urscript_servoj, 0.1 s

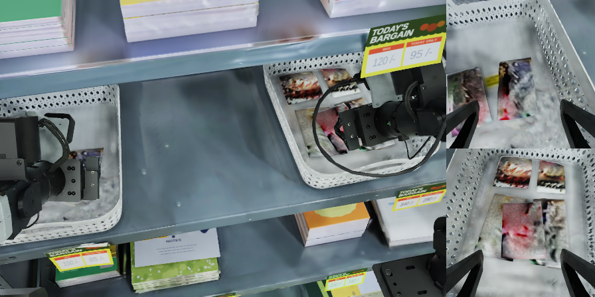R joints 10 61 25 -14 -1 0, 277 -260 82, 64 12 -76, 18 -98 0, 88. L joints -8 58 19 -6 3 4, 274 261 75, 69 -16 -71, -23 -97 0, 94. Camera -205 86 695, 60 -12 -79, -19 -98 0
servoj([0.1669, 1.0569, 0.4320, -0.2377, -0.0099, -0.0015]) # right
rq_move(25) # right
servoj([-0.1441, 1.0095, 0.3284, -0.1068, 0.0602, 0.0636]) # left
rq_move(11) # left

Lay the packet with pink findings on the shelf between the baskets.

servoj([0.1654, 1.0700, 0.4295, -0.2229, -0.0099, -0.0012]) # right
rq_move(28) # right
servoj([-0.1446, 1.0206, 0.3203, -0.0808, 0.0557, 0.0576]) # left
rq_move(14) # left
